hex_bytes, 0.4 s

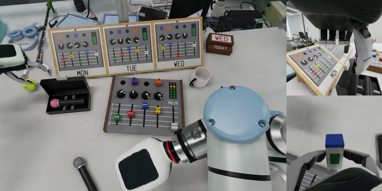R -7 569 -11, 0 100 0, -93 0 -38, 31, tips 27 105 205, 30 150 206, 11 102 144, -14 105 142, -31 108 141. L -483 580 397, 32 95 3, 74 -27 62, 75, tips -35 80 217, -38 169 216, -14 98 148, 10 103 143, 26 109 141. Camera 779, 0 89 46, 100 0 0

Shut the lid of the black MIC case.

800800800800800800FFF80080080080080080080080080080080080080080080074C9638C38EA6FBA04253800800800800800800800800800800800800800800800
